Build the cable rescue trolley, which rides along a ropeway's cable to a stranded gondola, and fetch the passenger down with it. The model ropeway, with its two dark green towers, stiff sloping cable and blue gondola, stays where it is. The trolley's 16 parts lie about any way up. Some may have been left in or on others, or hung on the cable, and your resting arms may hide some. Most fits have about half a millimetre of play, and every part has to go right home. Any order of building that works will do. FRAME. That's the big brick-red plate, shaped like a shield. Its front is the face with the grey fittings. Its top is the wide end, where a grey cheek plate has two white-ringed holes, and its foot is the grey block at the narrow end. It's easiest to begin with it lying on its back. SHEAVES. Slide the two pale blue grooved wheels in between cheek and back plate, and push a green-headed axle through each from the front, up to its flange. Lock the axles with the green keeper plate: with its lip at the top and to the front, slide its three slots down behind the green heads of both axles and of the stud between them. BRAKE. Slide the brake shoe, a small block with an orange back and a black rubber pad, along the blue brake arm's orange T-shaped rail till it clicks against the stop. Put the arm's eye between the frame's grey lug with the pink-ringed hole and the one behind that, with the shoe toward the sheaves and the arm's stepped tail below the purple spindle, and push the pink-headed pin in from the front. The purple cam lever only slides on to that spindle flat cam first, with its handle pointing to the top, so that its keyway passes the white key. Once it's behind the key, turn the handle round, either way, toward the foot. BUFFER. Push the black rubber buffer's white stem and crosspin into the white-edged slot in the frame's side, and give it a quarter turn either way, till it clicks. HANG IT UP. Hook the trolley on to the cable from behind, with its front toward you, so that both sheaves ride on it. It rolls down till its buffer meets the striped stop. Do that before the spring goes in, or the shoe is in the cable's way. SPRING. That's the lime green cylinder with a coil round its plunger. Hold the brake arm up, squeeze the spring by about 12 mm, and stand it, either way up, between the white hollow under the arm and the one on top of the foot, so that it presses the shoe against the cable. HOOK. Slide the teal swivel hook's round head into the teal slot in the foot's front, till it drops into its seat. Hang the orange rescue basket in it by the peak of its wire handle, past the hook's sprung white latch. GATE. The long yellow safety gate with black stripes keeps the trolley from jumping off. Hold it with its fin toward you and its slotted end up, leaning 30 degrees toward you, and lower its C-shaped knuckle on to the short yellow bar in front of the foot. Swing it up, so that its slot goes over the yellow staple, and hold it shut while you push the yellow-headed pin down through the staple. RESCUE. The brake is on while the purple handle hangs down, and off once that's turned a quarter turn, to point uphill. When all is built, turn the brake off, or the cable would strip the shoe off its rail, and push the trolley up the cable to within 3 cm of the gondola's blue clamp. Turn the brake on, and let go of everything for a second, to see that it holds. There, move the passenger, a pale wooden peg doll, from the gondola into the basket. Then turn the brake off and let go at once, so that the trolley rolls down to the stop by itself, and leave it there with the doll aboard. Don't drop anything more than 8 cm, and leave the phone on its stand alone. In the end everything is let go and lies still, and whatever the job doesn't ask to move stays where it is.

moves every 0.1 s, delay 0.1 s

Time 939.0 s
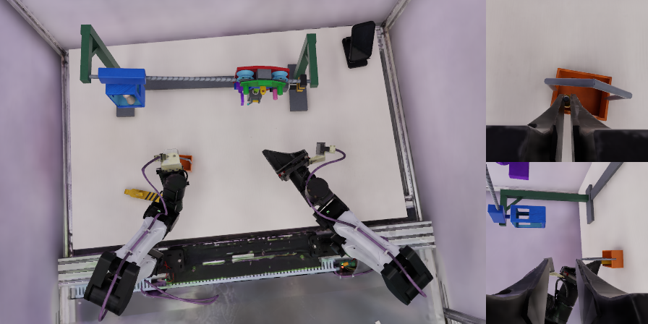C579 R515794313446510584516599498029 L443832311490550586599499512005

hold
L500496499
L500491499
L500487498
L502482499
